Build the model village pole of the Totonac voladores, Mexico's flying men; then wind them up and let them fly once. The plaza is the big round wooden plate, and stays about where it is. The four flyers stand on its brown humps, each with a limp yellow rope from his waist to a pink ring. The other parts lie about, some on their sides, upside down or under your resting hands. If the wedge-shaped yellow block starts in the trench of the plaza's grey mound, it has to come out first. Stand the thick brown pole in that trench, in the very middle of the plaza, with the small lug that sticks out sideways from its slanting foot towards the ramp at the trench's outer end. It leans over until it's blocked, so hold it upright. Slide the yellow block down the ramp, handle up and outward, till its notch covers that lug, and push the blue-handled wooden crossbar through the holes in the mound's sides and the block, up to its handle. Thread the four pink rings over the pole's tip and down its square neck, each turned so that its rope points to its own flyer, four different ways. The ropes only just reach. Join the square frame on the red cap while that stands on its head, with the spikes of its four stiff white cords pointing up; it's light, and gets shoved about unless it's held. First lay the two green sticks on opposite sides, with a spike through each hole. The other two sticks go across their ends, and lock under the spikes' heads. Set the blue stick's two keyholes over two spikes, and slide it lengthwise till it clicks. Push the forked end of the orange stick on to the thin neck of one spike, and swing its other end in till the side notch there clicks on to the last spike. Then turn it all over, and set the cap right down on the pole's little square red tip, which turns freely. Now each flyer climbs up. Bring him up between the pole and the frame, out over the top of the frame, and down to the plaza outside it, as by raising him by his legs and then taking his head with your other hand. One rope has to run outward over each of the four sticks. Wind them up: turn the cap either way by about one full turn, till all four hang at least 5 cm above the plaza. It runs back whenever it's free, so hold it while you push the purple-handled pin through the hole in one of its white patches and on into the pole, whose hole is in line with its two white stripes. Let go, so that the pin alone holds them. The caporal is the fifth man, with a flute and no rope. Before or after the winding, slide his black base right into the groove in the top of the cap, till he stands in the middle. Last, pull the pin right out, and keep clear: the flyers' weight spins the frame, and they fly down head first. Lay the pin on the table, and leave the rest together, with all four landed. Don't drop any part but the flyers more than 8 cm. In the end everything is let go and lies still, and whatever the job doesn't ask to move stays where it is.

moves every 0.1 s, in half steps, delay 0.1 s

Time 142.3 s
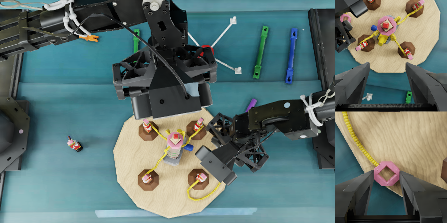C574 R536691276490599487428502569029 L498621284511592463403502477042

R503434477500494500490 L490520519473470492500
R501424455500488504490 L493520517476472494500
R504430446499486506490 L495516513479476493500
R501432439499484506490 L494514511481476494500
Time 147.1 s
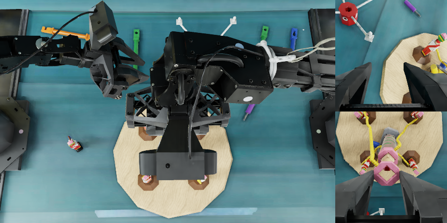C574 R502629275503599483400502499030 L486649315583555511528475407037

R503496499 L500504500
hold
hold
hold
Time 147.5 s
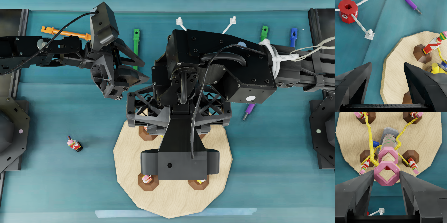C574 R502628275502599483400502499030 L486649315583556510529475407037

L495514509496486503500
L492528519494470506500
L488538526495460509500
L487540527498458508500
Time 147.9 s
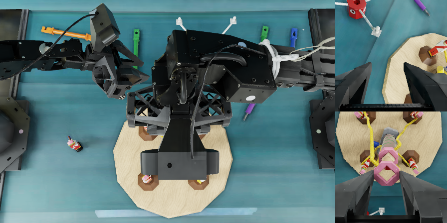C574 R502628275502599483400502499030 L486652317580558518539473412037

L485540528498456508500
L484540530501456507500
L484540530502458508500
L483540532504458509500
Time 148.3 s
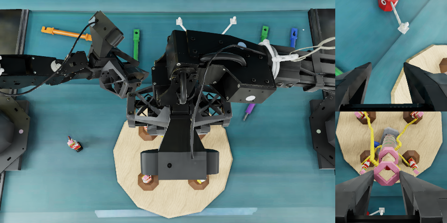C574 R502628275502599483400502499030 L484660322569562537563474427037

L484538530506458510500
L488532530507458508500
L493524530509458509495
L495522529509456509495
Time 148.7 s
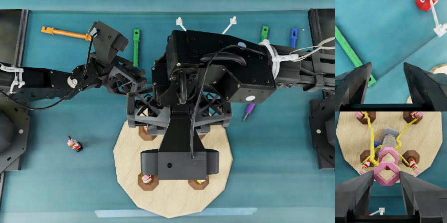C574 R502628275502599483400502499030 L480669327552566555582480446036

L495524527508458511500
L495522527508458511500
L492520527508458511500
L493520526508458511500
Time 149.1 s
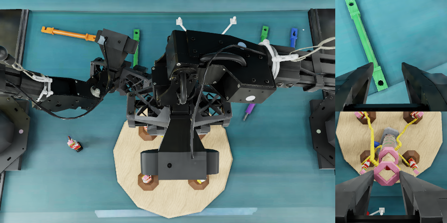C574 R502628275502599483400502499030 L478675331530567568594490468033

L494520524508458511500
L496518525509460509500
L499508518506472506500
L502506517504484502500
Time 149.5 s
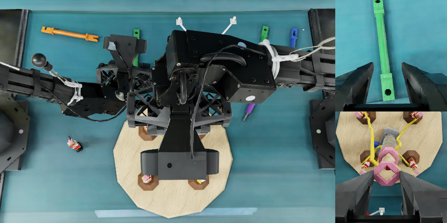C574 R502628275502599483400502499030 L476680335507566575600498492033

L504504518503490499500
L504502518503494499500
L503500524504494497500
L502500526504494497500
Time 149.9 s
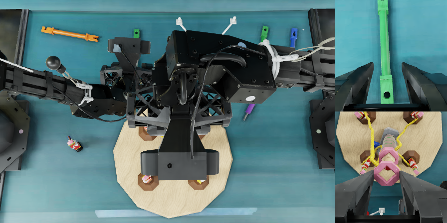C574 R502628275502599483400502499030 L476683336502566575600500497033

L502498526504492497500
L503498524504494497500
L503492520504496497500
L502490517
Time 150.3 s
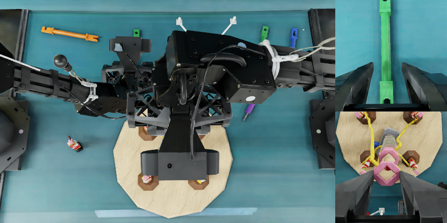C574 R502628275502599483400502499030 L476685338500565576600501500033

L503488515
L504488514
L506486515
L502488513
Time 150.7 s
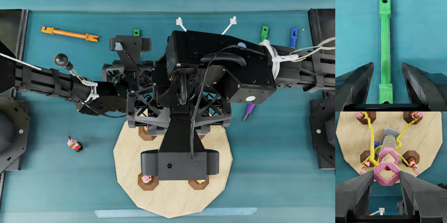C574 R502628275502599483400502499030 L476685339500565576600500500033

L501492507
L502494501
L502494501
L503494499
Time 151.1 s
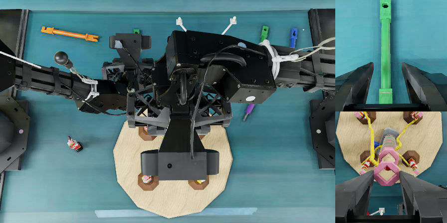C574 R502628275502599483400502499030 L476684340500564577600500501033

L500496500
L501496498
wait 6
R498506499
R497512496502500501490
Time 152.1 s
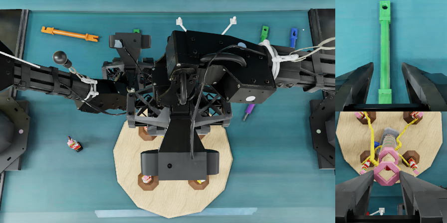C574 R502628275502599483400502499030 L476684340500564577600499501033

R496512498
R499514497
R501518498
R501516498
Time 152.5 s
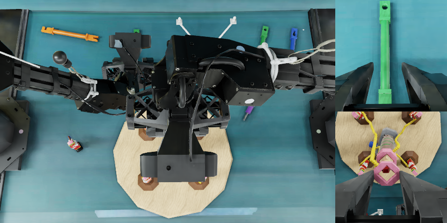C574 R501630275501599483400501499030 L476684340500564577600499501033

R501518498
R500516500
R500516500
R501516498
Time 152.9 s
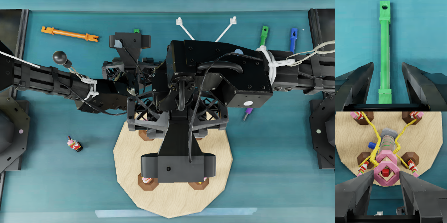C574 R501633275501599483400501499030 L476684340500564577600499501033

R501518498
R501516498
R501516498
R500518500
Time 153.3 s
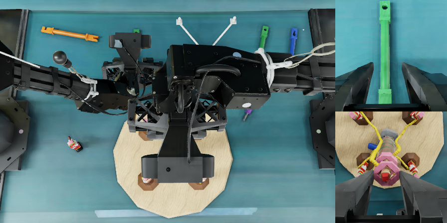C574 R501635275501599483400501499030 L476684340500564577600499501033

R500518500
R500518500
R501516498
R503514499
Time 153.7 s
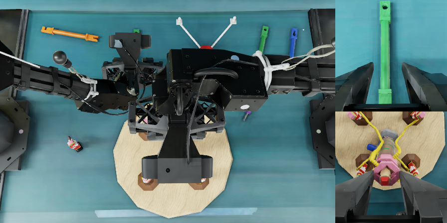C574 R501638275501599483400501499030 L476684340500564577600499501033

R502510501
R500506500
R501504498
hold
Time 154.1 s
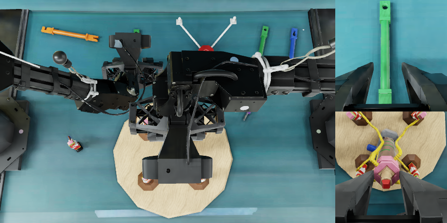C574 R501639275501599484400501499030 L476684340500564577600499501033

R502504501
hold
R501504498
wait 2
R500502500501500498514
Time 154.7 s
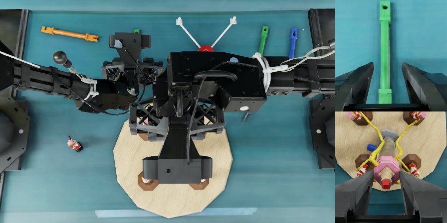C574 R501639275501599484400501499030 L476684340500564577600499501033

R500500500501500498513
R500500500500500500509
hold
hold
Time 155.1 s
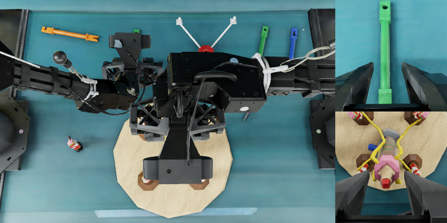C574 R502639275502599484400502498041 L476684340500564577600499501033

hold
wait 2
R501478503
R502456505
R498432508
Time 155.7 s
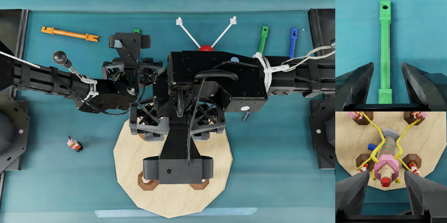C574 R502637275502599484400501498042 L476684340500564577600499501033

R499418511
R498416512
R499416515
R514468533499506497500
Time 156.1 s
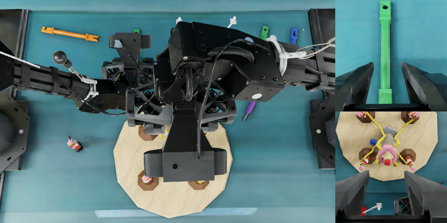C574 R502621275500599484400500496042 L476684340500564577600499501033

R530518550497508496500
R536542563496510500500
R529526547497508501500
R531530544496506500500
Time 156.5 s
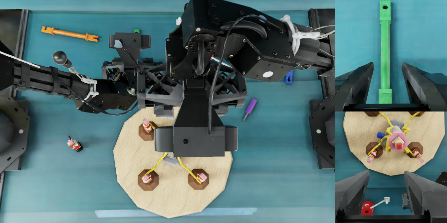C574 R507622282501598482400501500042 L476684340500564577600499501033

R537538545496506500500
R545546556496508500500
R530532546496508500500
R531534544496506500495
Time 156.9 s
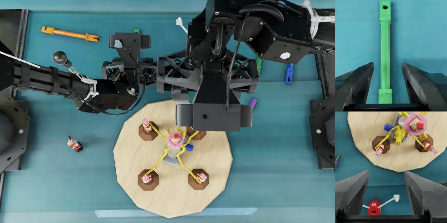C574 R513628289500598480400500502042 L476684340500564577600499501033

R537542545494506499495
R546548554494506499500
R532534547496508500500
R532536542496508498500
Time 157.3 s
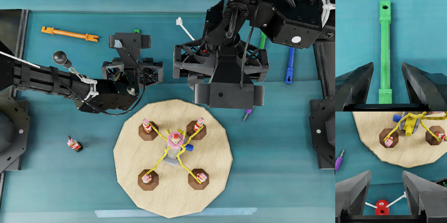C574 R519634297499597477400500505037 L476684340500564577600499501033

R538544543494506499500
R544550553494506499500
R533536545496508498500
R532536542496508498500
